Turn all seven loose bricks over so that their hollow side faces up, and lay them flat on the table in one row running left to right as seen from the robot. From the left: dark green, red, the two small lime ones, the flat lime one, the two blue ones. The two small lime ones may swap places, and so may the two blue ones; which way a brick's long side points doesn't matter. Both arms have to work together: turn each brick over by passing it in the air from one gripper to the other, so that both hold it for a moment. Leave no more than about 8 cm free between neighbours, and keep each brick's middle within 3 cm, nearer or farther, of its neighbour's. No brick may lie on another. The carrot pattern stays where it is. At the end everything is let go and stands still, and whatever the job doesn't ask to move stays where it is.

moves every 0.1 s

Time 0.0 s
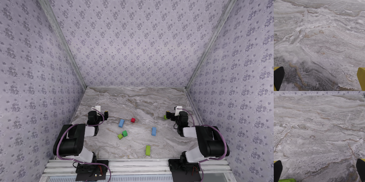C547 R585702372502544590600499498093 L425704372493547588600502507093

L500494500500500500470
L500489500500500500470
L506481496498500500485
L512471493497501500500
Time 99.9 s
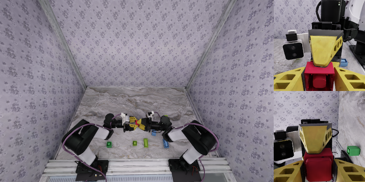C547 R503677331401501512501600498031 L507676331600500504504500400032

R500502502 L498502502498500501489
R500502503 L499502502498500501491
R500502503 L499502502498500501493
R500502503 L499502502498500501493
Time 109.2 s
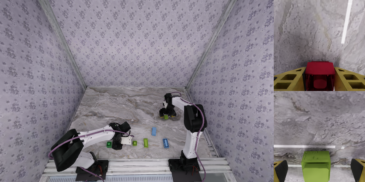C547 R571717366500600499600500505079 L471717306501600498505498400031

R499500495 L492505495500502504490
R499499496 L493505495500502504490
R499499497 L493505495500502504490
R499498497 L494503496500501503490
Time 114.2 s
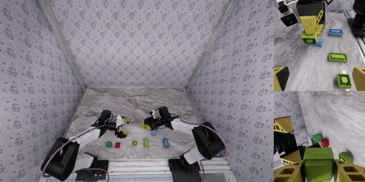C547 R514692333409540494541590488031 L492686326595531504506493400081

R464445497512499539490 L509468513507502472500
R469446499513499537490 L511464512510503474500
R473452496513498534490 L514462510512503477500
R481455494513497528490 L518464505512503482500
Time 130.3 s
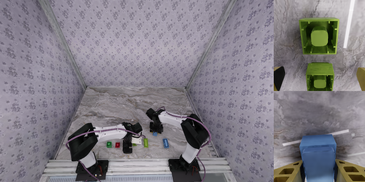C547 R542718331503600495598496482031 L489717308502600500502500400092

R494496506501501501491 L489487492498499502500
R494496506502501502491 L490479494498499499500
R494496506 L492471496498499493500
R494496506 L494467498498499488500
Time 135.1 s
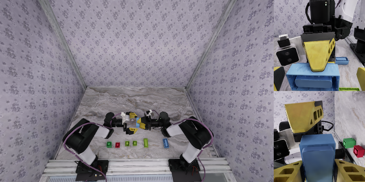C547 R503681332400504499505600491031 L506677332600502504504500400092

R500488494507497504490 L502501500
R501489494507497504490 L502501500
R500489495507497504490 L502501500
R500489495507497504490 L502501500
R500489495507497504490 L502501500
R500489495507497504490
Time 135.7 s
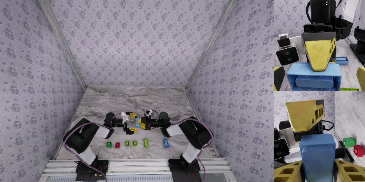C547 R503681332400504498505600491031 L507678332600502504504499400092

R500489495507498504490
R500489495507498504490
R500489495507498504490
R500489495507498504490
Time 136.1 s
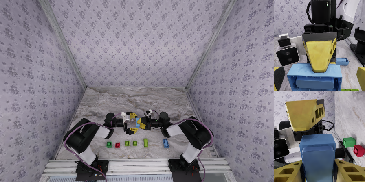C547 R503680332400504498504600491031 L507677332600501504504498400092

R500489495507498504490
R500489496507498504490
R501491497506498503490
R501494498504499502490
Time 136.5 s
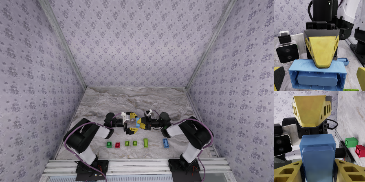C547 R503679331400502497502600495031 L507677332600501504504498400092

R501496499503499501490
R501496499
R501496499
R500497500
R500497500
R500496500
R500496500
R500496500 L500500500500501500461
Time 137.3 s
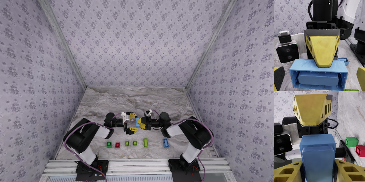C547 R503679331400502496502600496031 L507677332600501504504498400083

R501497500 L500500500500501500461
R501496500 L500500499500501500479
R500496501 L500500499501501500491
R500496501 L500500499501501500491
R500496501 L500500499500501500491
R500496501
R500496501
R501497501
R500497501
R500497501
R500497501
R500497501
R500497501
R500497501
R500497501
R500497501
R500497500
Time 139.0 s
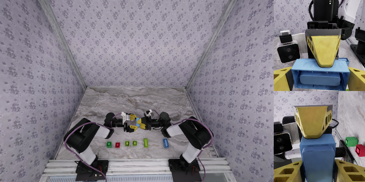C547 R503679331400502496502600496031 L507677333600501505505498400063

R500497500
R500497500
R500497501
R500497501
R500497500
R500497500
R500497500
R500497500
R500497500
R500497500
R500497500
R500498500
hold
R500498500500500501523
R500498500500500501523
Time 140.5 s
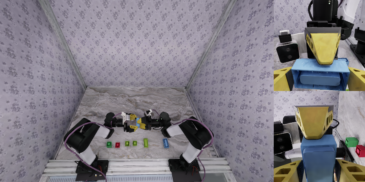C547 R503678331400501496501600498045 L507677332600501504504499400063

R500498500500500500516
hold
hold
R500503501496500499500
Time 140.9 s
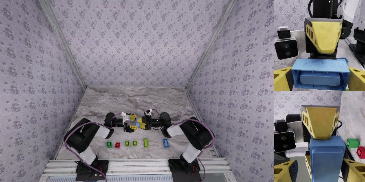C547 R503677331400500496500600501053 L507677332600501503503498400063

R504505501496500499500 L496501501
R509505501496500499500 L493500501
R518505502498502496500 L492502499500499504490
R526505502500504493500 L491503497500499508490
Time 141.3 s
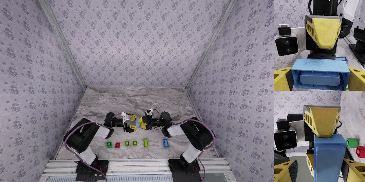C547 R506676331400501497501600502053 L506678332600503503503497400063

R534505503504508488500 L493505493500500516490
R537507504507510484500 L495509492500500522490
R540516504506512479500 L502514491500500527490
R542528506502513476500 L507522488499499530490
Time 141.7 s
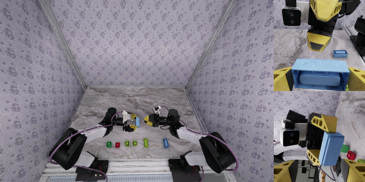C547 R516670333401507507509598519053 L506675332599516504504500400063

R544532510500514475500 L513531482497499532490
R546528513501515475500 L515533480497499533490
R534525508498511481500 L507524487499498525490
R534522506499511481500 L508520490501498524490
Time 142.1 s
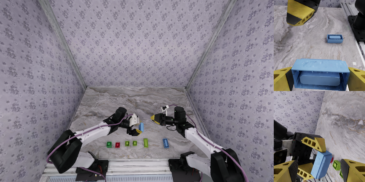C547 R530673337407526525532591526053 L513683325589545500502496400063

R537520507501512481500 L510521491501498525490
R532514507501510485500 L510515493502499520490
R536510508503511484500 L512516491502499521490
R538511508504511483500 L511519492502498524490
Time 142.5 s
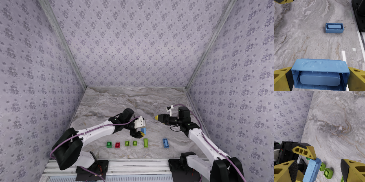C547 R539674340414536536547583529053 L518687322578563500503497400063

R532510507502510486500 L510515494502498519490
R534508507503510485500 L512515492501499520490
R538508508504511484500 L511517492501497523490
R532506507502510487500 L510513495501497519490
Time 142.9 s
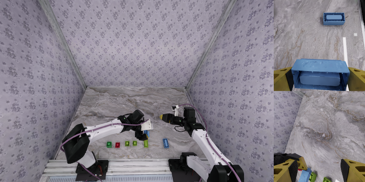C547 R548675343423543547560574531053 L523691319566575500502498400063

R535505508504511486500 L511513490501498521490
R538505508505511484500 L508515490500497523490
R531505506503509487500 L507512494500497519490
R536503508505511486500 L508514490500498521490
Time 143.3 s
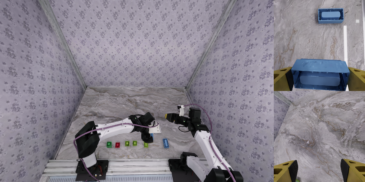C547 R559675346435547559573562530053 L531693316551586500502499400063

R538503509506512485500 L506516489500498525490
R532503507504510488500 L506513492500498520490
R536503508505511487500 L504514489500499522490
R539504510506512486500 L498515490500498526490
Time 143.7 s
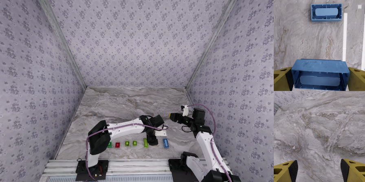C547 R570674349448549570583547528053 L537697313533595499502498400063

R534503508505511489500 L497510493500498522490
R536503510507511487500 L495516491500499523490
R539504511508512485500 L488520490499498528490
R534506509506510488500 L490517494500499523490
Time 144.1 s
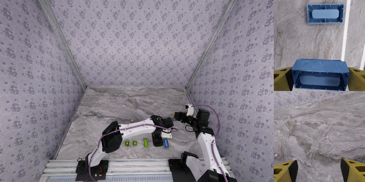C547 R580673352462548579591533523053 L542700311516599499503499400063

R534506509507512487500 L488523493500499521490
R533505509508512486500 L481525492499499521490
R528506508507511489500 L486518495500499516490
R528504508508512487500 L488520496500500512490
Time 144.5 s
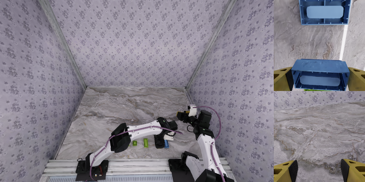C547 R587673354475545586596519518053 L542707310503600498504498400063

R527503508509513487500 L485520496500500509490
R524502506508512489500 L487517497500501507490
R521501506507511491500 L488520497500501507490
R519500506506510492500 L491520499501501505490
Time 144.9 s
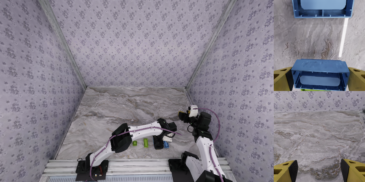C547 R592673355487539591599507512053 L540710309500600497504497400063

R516502505505509494500 L494520499501501504490
R514503503503508496500 L493519499501501504490
R510503502502506498500 L495517499501501504490
R507504502501504499500 L494518499501501504490
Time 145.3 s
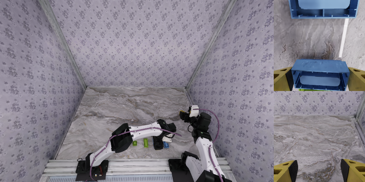C547 R595672356493536593600501507053 L540712309500600498504498400063

R505505501500504500500 L494518499501501504490
R504507500499503501500 L493519499501501504490
R504507500499503501500 L493517499501501504490
R504507500499503502500 L493515499501501504490
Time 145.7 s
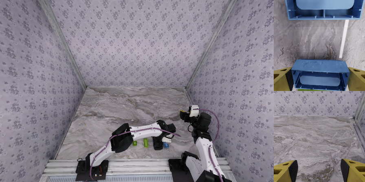C547 R595672356493535593600500507053 L540714309500600498504498400063

R504508500499503502500 L493513499501501504490
R504508500499503502500 L493512499501501505490
R504508500498503502500 L493511498501501505490
R504507500498503502500 L492511498501501505490
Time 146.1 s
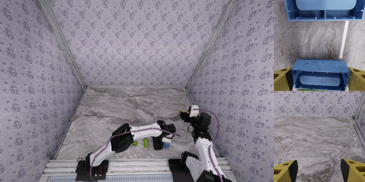C547 R595672356493535593600500507053 L540715310500600498504498400063

R504507500498503502500 L493510498501501505490
R504507500499503502500 L493510498501501505490
R504507500498503502500 L493509498501501504490
R503507500498503502500 L493509498501501504490
R504507500498503502500 L493509498501501504490
R504507500498503502500 L493509498501501504490
R503507500498503502500 L493509498501501505490
R504507500498503502500 L493508498500500504490
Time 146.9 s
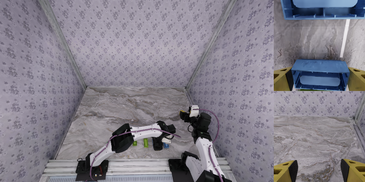C547 R595672356493535594600500507053 L540716309499600499504499400063

R504507500498503502500 L495506499500500503490
R504507500498503502500 L495505499
R504507500498503502500 L495505499
R504507500498503502500 L495505499
R503507500498503502500 L495505499
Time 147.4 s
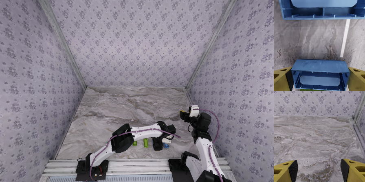C547 R596672356494535594600500506053 L540716309499600499504499400063

R503507500499503502500 L495505500
R502506500499502502500 L495505499
R501505500 L495505499
R500502501 L495505500
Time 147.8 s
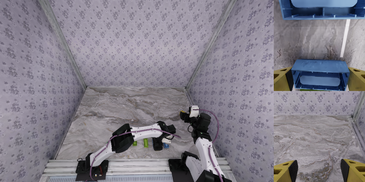C547 R596673356495536593600499505053 L540716309499600499504499400063

R500502501 L495505500
R500502501 L495505499
R500502501 L495505499
R500502501 L495502500500500503531
R500502501 L495498500499500503531
R500503501 L495496500499500503520
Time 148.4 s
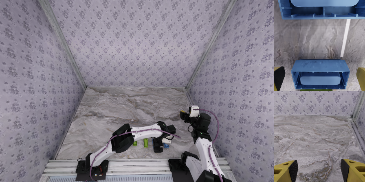C547 R596673356496535593600499505053 L540716309498600499504499400092

R500503501 L496493499
R499503501 L491482502500499500500
R499503501 L486473506500498497500
R499503501 L473464511501497493500
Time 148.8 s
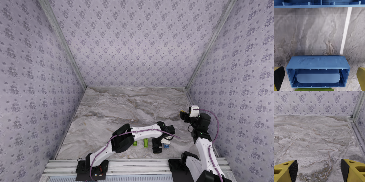C547 R596673356496535593600499505053 L536717308494600498504498400092

R500503500 L466453515502496488500
R500503500 L467446523503495483500
R500503500 L473449527504496480500
R500503500 L475459525504497482500
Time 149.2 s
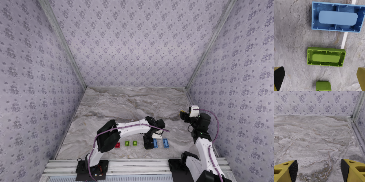C547 R596673356496535593600499505053 L521707314502600500511500401092

R500503500 L485472516502500486500
R500503500 L485475514502501486500
R500503501 L480475515502501485500
L472472518502500484500
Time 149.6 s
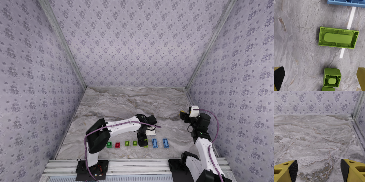C547 R596674356496536593600501504053 L514705317507600501513500401092

L469468521503499483500
L471468521504499483500
L475471518504501484500
L485476513503502486500
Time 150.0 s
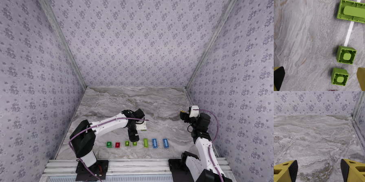C547 R596674356496536593600501504053 L499699323516599503520499402092

L489478511503502486500
L490480509503502486500
L489480509503502487500
L492478509504502487500
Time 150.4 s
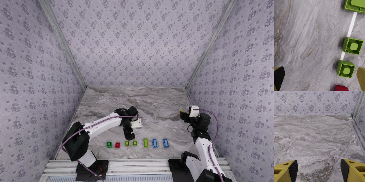C547 R596674356496536593600501504053 L493698326522598503522498402092

L496479508504502488500
L498481506504502488500
L498482506504502489500
L498482506504502489500
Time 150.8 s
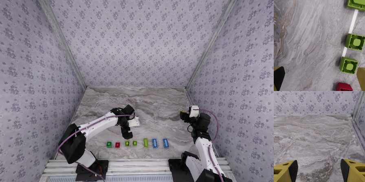C547 R596674356496536593600501504053 L490697327526597504522497403092

L499481507504502490500
L499481507504502490500
L501482505504502491500
L503483503504502491500
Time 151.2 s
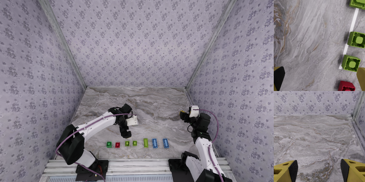C547 R596674356496536593600501504053 L488696328528596504523497403092

L504483502504502492500
L505484503504502492500
L505484503504502492500
L505484503504502492500
L505484503504502492500
L504483504504502492500
L504484504504502493500
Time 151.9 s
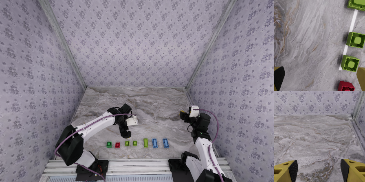C547 R596674356496536593600501504053 L488696328530595504522497403092

L504486503504502494500
L504489502503502495500
L504490502503501495500
L504490502503501495500
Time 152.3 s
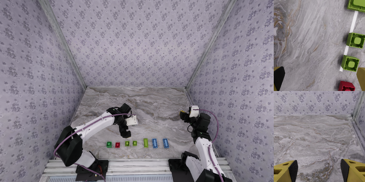C547 R596674356496536593600501504053 L488695328531595505522498402092

L504490502503501495500
L504489502503501495500
L504490502502501495500
L504490502502501496500
L504490502502501496500
L504490502503501496500
L504490502503501496500
L504490502503501496500
L504490502503501496500
L503490502503501496500
L503491502502501496500
